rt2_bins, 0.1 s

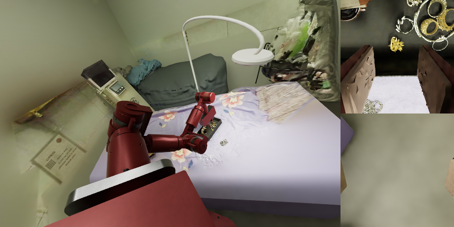R 518 -402 -19, 52 2 -85, 0 -100 -2, 74. L 520 593 79, 9 -6 -99, 95 32 7, 29. Base. Head 68 56. Camera 232 67 804, 8 78 -63, 85 -37 -36

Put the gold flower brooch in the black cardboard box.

0 128 128 128 128 128 128 0 127 130 147 129 128 126 17 128 128 128 128 128
